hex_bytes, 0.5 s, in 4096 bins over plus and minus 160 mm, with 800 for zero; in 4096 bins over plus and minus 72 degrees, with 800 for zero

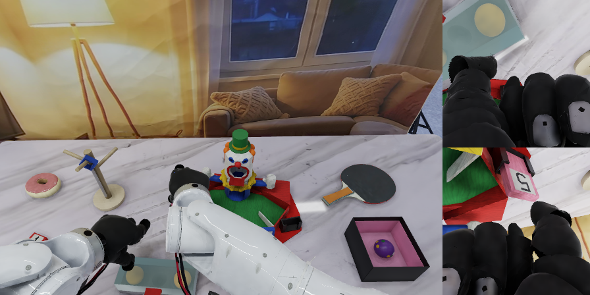R -112 583 446, -46 86 24, -48 0 -88, 25, tips -55 -112 190, -44 -146 200, -50 -116 104, -25 -109 113, -14 -106 107. L -200 590 295, 25 97 3, -4 -2 100, 24, tips -19 121 207, -8 142 206, -23 116 122, -2 109 119, 11 106 111. Camera 695, -1 69 72, 100 1 0

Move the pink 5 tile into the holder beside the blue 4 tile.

7EA80F80E7FE7FF802B3B8008008008008008008008008008008008008008008007FC8017FF800800800B46800800800800800800800800800800800800800800800
